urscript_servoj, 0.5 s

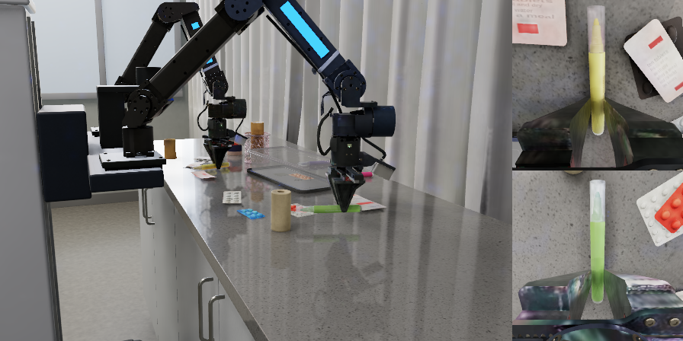R joints -23 136 87 -41 -1 -8, 380 -415 36, 0 -1 -100, 28 96 0, 14. L joints -8 122 52 -21 -1 -19, 293 208 15, -1 0 -100, -19 98 0, 14. Camera -118 -1252 311, 34 92 -20, 94 -35 0
servoj([-0.4018, 2.3805, 1.5203, -0.7137, -0.0215, -0.1417]) # right
rq_move(212) # right
servoj([-0.1382, 2.1268, 0.9099, -0.3735, -0.0131, -0.3270]) # left
rq_move(213) # left

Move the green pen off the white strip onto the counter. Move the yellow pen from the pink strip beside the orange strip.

servoj([-0.4046, 2.4210, 1.5152, -0.6662, -0.0279, -0.1499]) # right
rq_move(255) # right
servoj([-0.1376, 2.1273, 0.9099, -0.3730, -0.0104, -0.3266]) # left
rq_move(255) # left
